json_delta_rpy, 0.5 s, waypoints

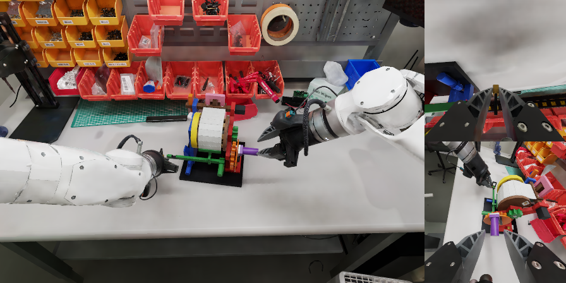R 521 -48 180, 22 64 -74, 97 -4 26, 34. L 552 249 52, 71 2 -71, 6 99 10, 11. Camera 85 38 672, 67 7 -74, 10 -99 0

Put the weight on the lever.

{"right": {"position": {"x": -0.1, "y": 0.2, "z": -0.1}, "rotation": {"roll": 0.0, "pitch": 0.0, "yaw": 0.1}}, "left": {"position": {"x": -3.3, "y": -11.3, "z": -0.9}, "rotation": {"roll": -3.7, "pitch": 0.1, "yaw": 2.6}, "grip": 0.00}}
